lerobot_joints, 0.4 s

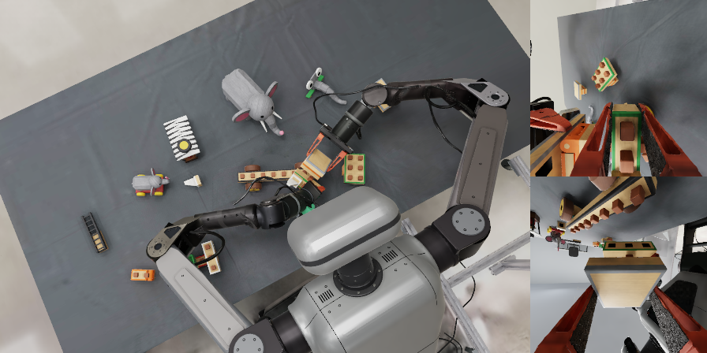R joints 20 124 -67 51 -49 87, 320 -130 181, -31 87 -38, -92 -38 -11, 63. L joints -13 161 -45 45 62 51, 249 -86 121, 1 -68 -73, -22 71 -66, 31. Camera 151 139 1281, 18 -10 -98, -49 -87 0
{"right_j1.pos": 20.1, "right_j2.pos": 124.2, "right_j3.pos": -66.9, "right_j4.pos": 51.1, "right_j5.pos": -48.6, "right_j6.pos": 86.6, "right_grip.pos": 64, "left_j1.pos": -12.9, "left_j2.pos": 160.6, "left_j3.pos": -45.4, "left_j4.pos": 45.2, "left_j5.pos": 62.4, "left_j6.pos": 51.4, "left_grip.pos": 32}

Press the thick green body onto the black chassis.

{"right_j1.pos": 19.7, "right_j2.pos": 125.0, "right_j3.pos": -68.0, "right_j4.pos": 51.8, "right_j5.pos": -49.1, "right_j6.pos": 85.6, "right_grip.pos": 52, "left_j1.pos": -12.9, "left_j2.pos": 160.6, "left_j3.pos": -45.4, "left_j4.pos": 45.2, "left_j5.pos": 62.4, "left_j6.pos": 51.4, "left_grip.pos": 19}
